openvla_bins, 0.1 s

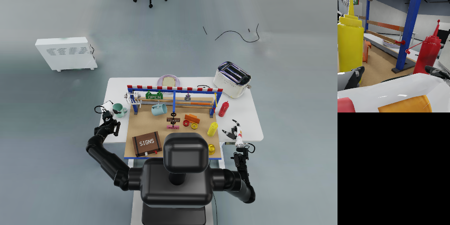R 424 91 1337, -71 -63 32, 70 -69 19, 95, tips -47 91 189, -47 207 191, -51 123 149, -71 125 142, -93 128 136. L -394 -29 1405, 47 1 88, -68 -64 37, 88, tips -1 111 174, -4 221 178, 17 140 131, 32 150 122, 53 158 115. Camera 1299, 0 -51 -86

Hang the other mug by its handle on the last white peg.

128 128 128 128 128 128 255 128 128 128 128 128 128 128 128 128 128 128 128 128 128 128 129 128 130 128 128 128 255 128 128 128 128 128 128 128 128 128 128 128 128 128 128 128
